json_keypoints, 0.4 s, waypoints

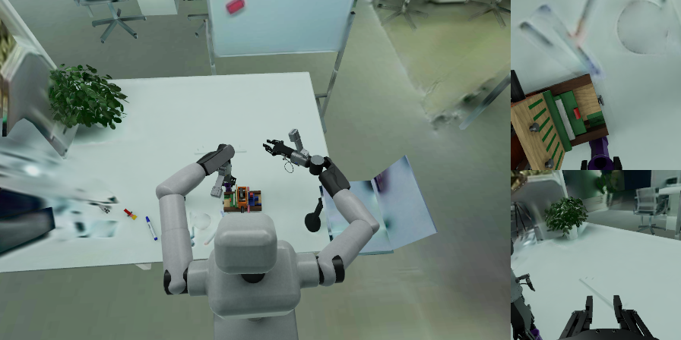R 623 -104 262, 60 79 -15, 77 -61 -16, 26. L 517 101 75, -1 1 -100, 31 95 1, 35. Camera -170 4 1345, 51 -3 -86, -6 -100 0
{"right": {"points": [551.2, -198.8, 279.1, 604.9, -89.9, 265.3, 640.7, -118.3, 257.9]}, "left": {"points": [517.7, 99.8, 194.9, 525.3, 127.6, 75.2, 508.5, 75.0, 74.6]}}

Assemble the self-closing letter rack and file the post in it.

{"right": {"points": [551.2, -199.0, 279.0, 604.7, -89.8, 265.2, 641.0, -118.7, 257.7]}, "left": {"points": [517.2, 100.3, 193.6, 524.0, 109.5, 73.7, 510.2, 94.9, 73.5]}}
